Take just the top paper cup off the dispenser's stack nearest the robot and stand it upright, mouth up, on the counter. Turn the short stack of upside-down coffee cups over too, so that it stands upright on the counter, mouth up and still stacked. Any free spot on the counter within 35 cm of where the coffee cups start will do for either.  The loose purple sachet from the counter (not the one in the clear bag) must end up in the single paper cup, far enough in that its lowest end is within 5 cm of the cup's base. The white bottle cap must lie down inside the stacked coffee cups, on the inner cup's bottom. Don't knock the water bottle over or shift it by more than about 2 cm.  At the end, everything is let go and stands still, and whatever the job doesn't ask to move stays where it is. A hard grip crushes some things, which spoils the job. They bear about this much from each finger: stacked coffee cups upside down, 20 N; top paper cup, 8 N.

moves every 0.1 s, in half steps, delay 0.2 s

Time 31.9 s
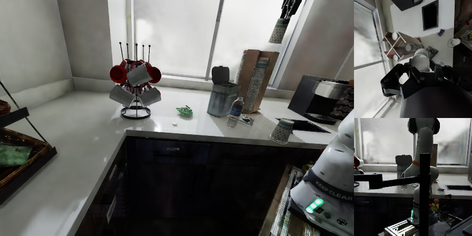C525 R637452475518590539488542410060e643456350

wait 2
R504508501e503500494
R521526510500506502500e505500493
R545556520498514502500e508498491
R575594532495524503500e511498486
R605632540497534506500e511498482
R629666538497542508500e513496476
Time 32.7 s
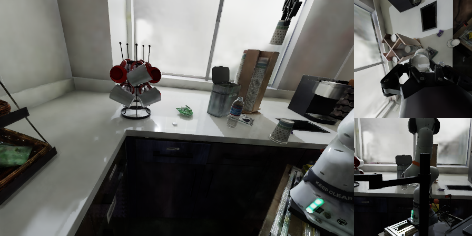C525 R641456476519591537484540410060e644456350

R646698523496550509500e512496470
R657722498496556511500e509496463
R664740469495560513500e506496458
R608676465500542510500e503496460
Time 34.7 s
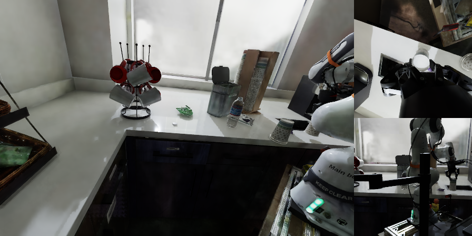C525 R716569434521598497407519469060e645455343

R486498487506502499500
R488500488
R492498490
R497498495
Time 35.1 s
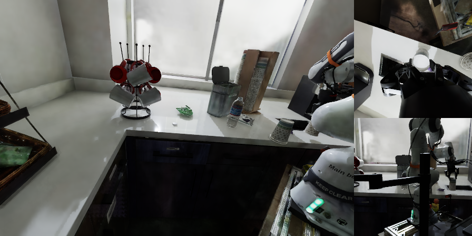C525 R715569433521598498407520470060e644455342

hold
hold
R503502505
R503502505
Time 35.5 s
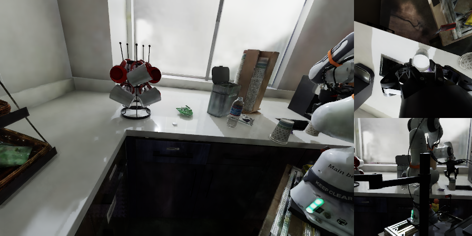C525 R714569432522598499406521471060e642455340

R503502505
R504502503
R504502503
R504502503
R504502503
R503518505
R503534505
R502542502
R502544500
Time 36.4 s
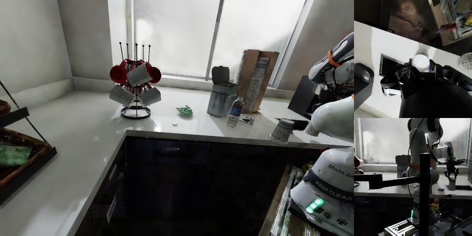C525 R714570432521598500407520471060e643455341

R500536498
R501526496
R501518496
R501512496
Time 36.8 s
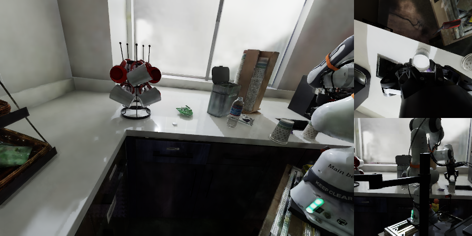C525 R714575433520598500406519470060e645455343

R501506496499502496529
R501504494499502496529
R501502494499502496527
R501502494499502496517
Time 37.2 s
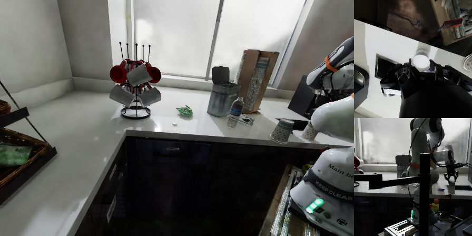C525 R714577433520598500406519470067e646455344

R501502494499502496507
R503502494
R501502496
hold
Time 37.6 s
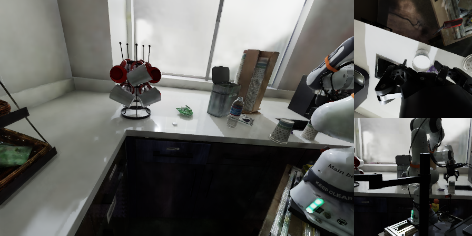C525 R714577432520598499406519470089e646455344

hold
hold
hold
hold
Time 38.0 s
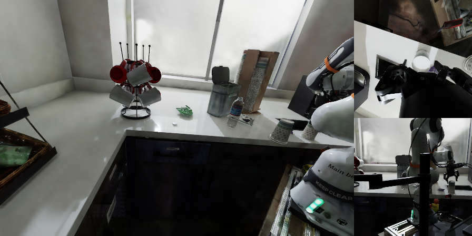C525 R714577432521598499406520471089e646455344

R500478502513498508500
R497456504527494519500
R495454503538490527500
R492456499545488531500
R486466499547486533500
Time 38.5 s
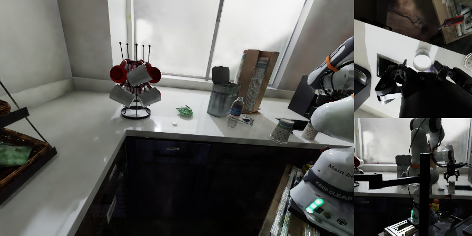C525 R715574433516599508405517473089e645455342

R479476502547486533500
R479482506549484531500
R478484510549484531500
R479486512551484530500
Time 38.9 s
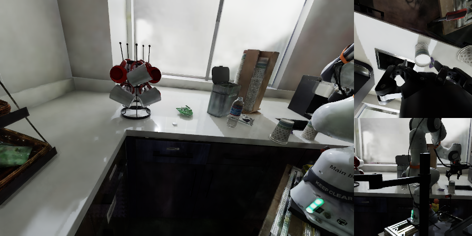C525 R715570433501596527404509472089e645455336

R481484513551484530500
R479484514551484530500
R479482514553484530500
R483482517554484528500
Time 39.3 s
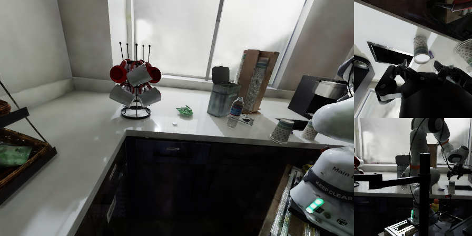C525 R714570433486587548405502469089e648455332

R487484518556484529500
R492488521556484527500
R500490524556486525500
R509490526555486520500
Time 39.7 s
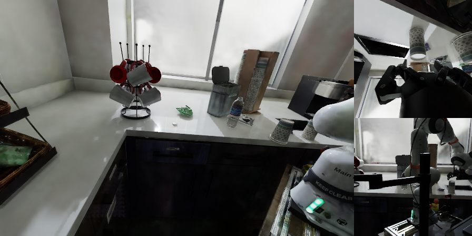C525 R710568432468566568407494463089e652456333

R515494527556488518500
R520496526556488518500
R524498525556490516500
R529502520556490516500
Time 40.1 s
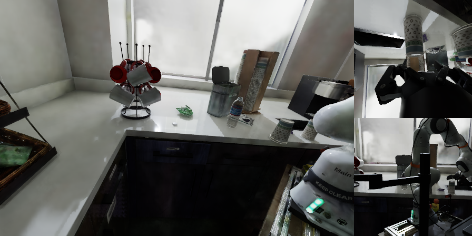C525 R708567433458544579410491457089e658457340

R531504518554492514500
R534506516541494508500
R533506518526498501500
R527500521517498495500
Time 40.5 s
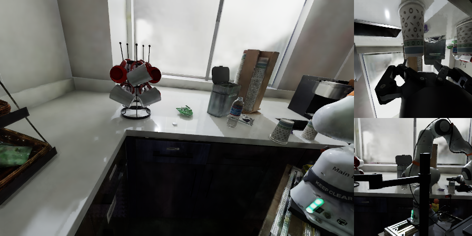C525 R708567433450516585414491451089e668462358

R522488522514500492500
R521480520514500492500
R521478518512502492500
R518486513509502494500
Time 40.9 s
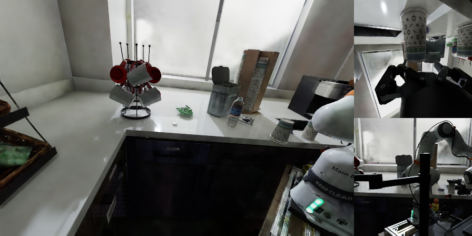C525 R709570434449513585414491449089e673466364

R511494508505500495500
R506500503
hold
hold
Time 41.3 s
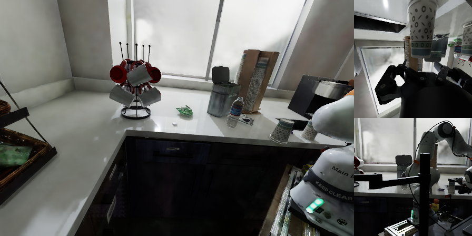C525 R711567436449511585414496449089e673466365

hold
hold
hold
hold
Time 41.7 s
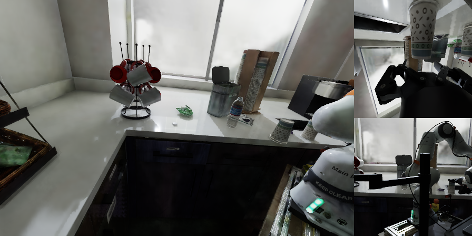C525 R711568436449511585414496449089e674467366

R500524500507500505500
R502548500513500508500
R502574500513500508500
R502594502511500508500
R501596504505498505500
R501586504
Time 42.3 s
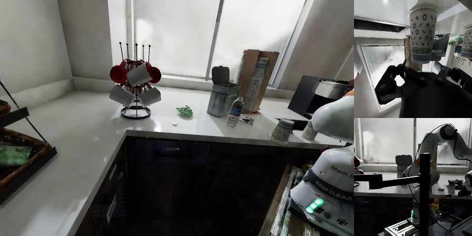C525 R711574435450504587413496450089e679473372

R503562505
R503544505
R503534505
R503520505
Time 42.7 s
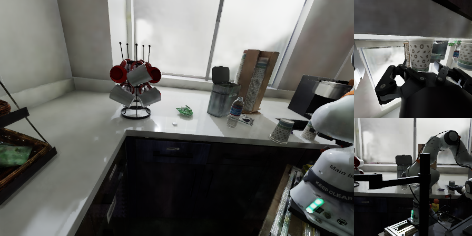C525 R711585435449503586414495449089e685481379

R501512504
R501506504502500500479
R499502504502500500479
R499500504502500500482
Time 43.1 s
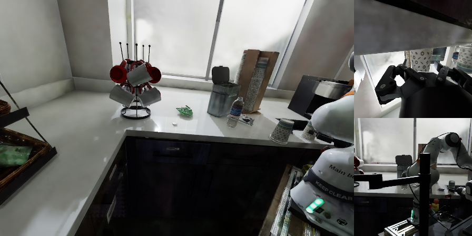C525 R712588436449502586414496449086e687484380

R500500502500500500492
hold
hold
hold
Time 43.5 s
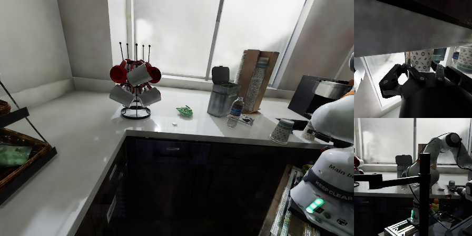C525 R712587436449502586414496449068e688484380

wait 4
R500510500
R500516500
R500522500
R500522500
R502524500
R502526500
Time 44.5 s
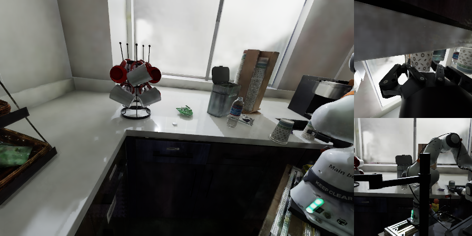C525 R711589436449502586414496449068e688485380

R502526500
R502524500
R502520500
R502520500
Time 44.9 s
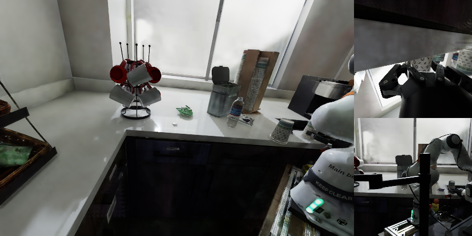C525 R711590436449501586414496449068e689486381

R502520500
R502518500
R502518500
R502518500
R502516500
R502516500
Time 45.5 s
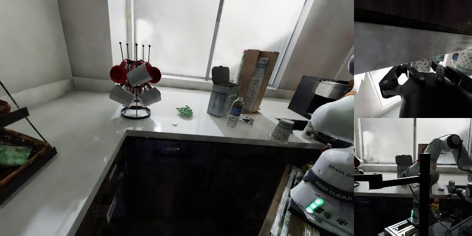C525 R711591436449501586414496449068e690487381

R502516500
R502516500
R502514500
R502514500
R502514500
R502514500
R502514500
R502514500
R502512500
R502512500
R502512500
R502512500
R502512500
R502486500
R502462500
R499424506
R496388509
R488352512
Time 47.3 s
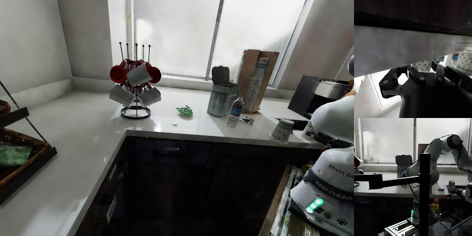C525 R712591436449501586414497449068e689485380

R478332510
R471364501474500542500
R469404492452500583500
R468442486435502612500
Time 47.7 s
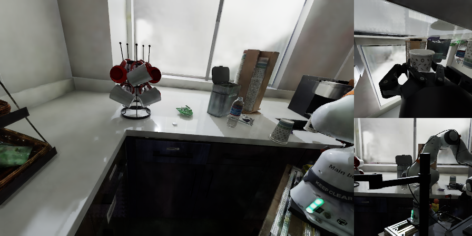C525 R714577440450502586414496450068e684478376

R471468482426500627500
R473476483423500632500
R474476485422498636500
R476472487422498636500
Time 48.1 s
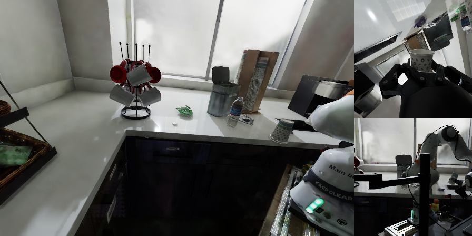C525 R713571440451502587429441461068e680472370

R478472488422498638500
R478472488420498638500
R478472488420498638500
R480470488420500638500
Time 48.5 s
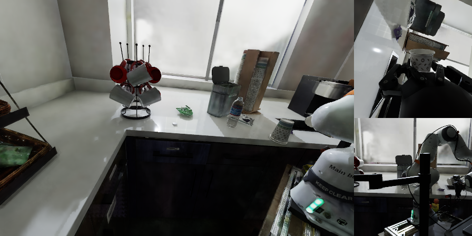C525 R713571440450502587485401493068e680472370

R480468488419500640500
R480468488419500640500
R478468486419500642500
R478468486419500644500
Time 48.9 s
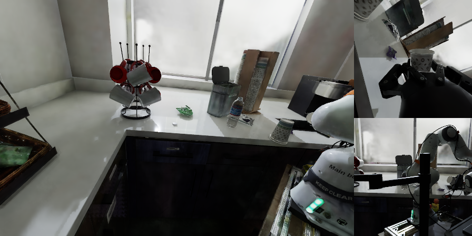C525 R712572440451502587548417529068e680472370

R478468486416500645500
R478468486440498607500
R478468486461496570500
R478468486479496537500
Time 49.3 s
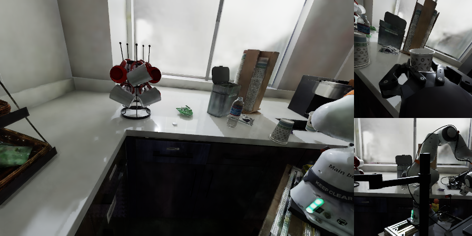C525 R713572440451502587586485549068e680472370

R478468486488496522500
R478468488493496515500
R478468488494496511500
R482468489497498508500
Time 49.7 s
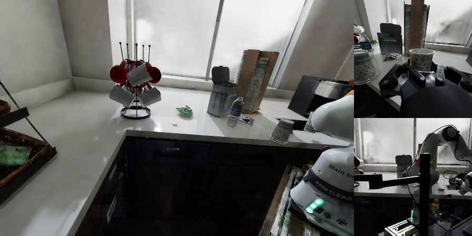C525 R712572440451502587587499549068e680472369

R487472494
R492480497
R498490500
hold
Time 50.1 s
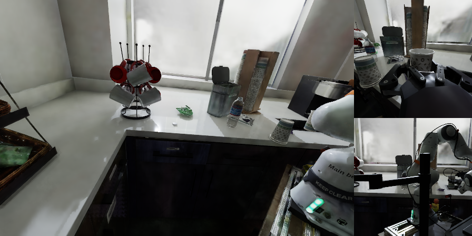C525 R710568438449502586586504551068e678470366

R502506500
R502508502
R502508502
R504506503
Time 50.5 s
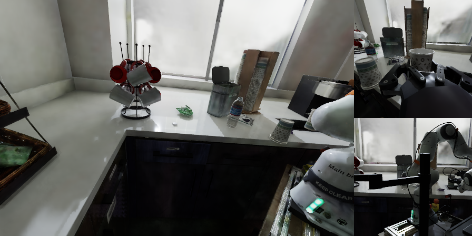C525 R709567438450502586586504550068e677468365

R504506501
R504506501
R504506501
R504506501
R504504501
R504502503
R504500503
hold
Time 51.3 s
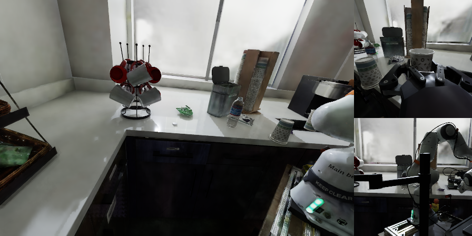C525 R709568438450502586586505550068e677469365

hold
hold
hold
hold
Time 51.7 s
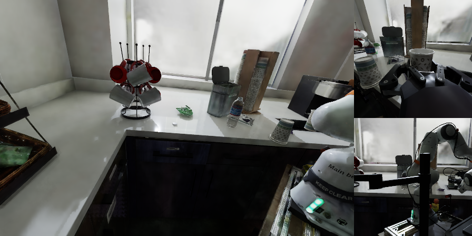C525 R710568438449502586586504550068e678469366

R476500520502496500500
R452504540500494500500
R435506555500494500500
R425510565498494498500
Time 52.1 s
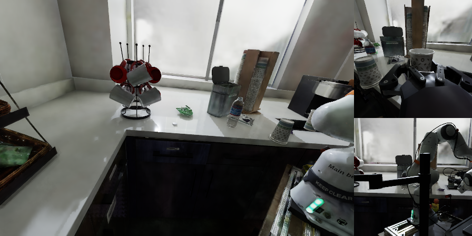C525 R709568439449502586586504551068e677469366

R423514567496496497500
R423512565494498497500
R426508562494498497500
R426506560494498497500
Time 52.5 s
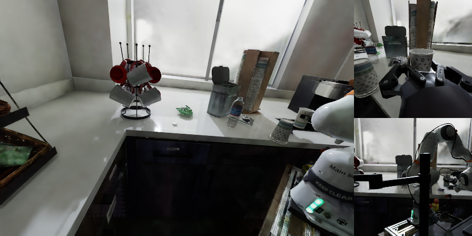C525 R697570450443501582582504557068e675469369

R426502558495498495500
R424502559495500495500
R424502559495500495500
R424502557494500497500
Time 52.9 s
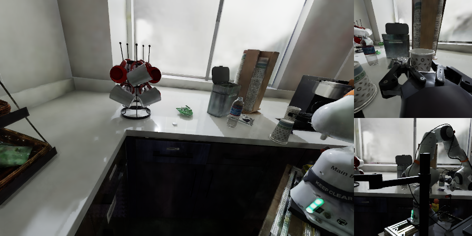C525 R687572459440503580580504560068e672469372

R425502555494498497500
R425504555494498497500
R433502555494498497500
R435506555495498495500
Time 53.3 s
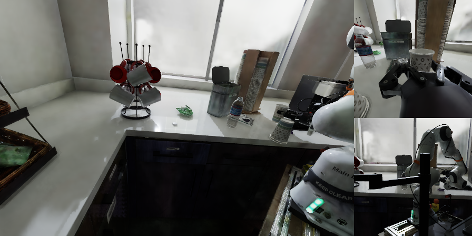C525 R676573468437504578578504563068e668469375

R441508554495500495500
R450510550494500497500
R463512538494500497500
R479524527494502497500
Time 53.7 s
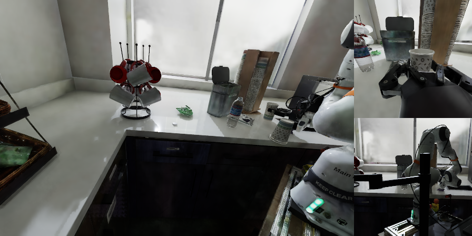C525 R664574477435505576576503565068e665469377

R490532519494504499500
R497538514494504499500
R500540512494504499500
R498536512
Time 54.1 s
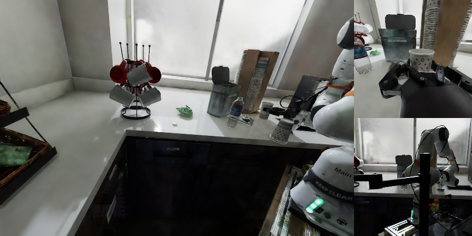C525 R661575479434506575575503566068e664470379

R500528510
R501524508
R501524508
R501524506
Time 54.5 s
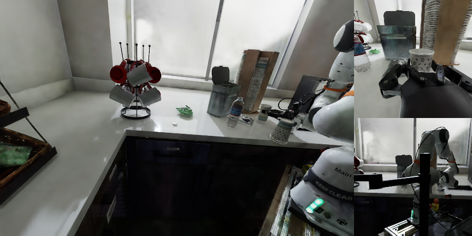C525 R660579480434506575575504566068e665472382

R501522506
R501516506498502498520
R501512506498502498520
R501512504498502498518
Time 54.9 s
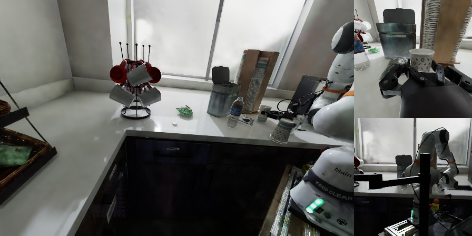C525 R660581480434507575575504566070e665473383

R501510504498502498509
R499508504
R499506504
R500504502
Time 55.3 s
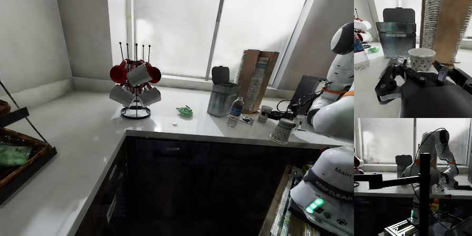C525 R660582480434507575575504566088e665474384

hold
hold
hold
hold
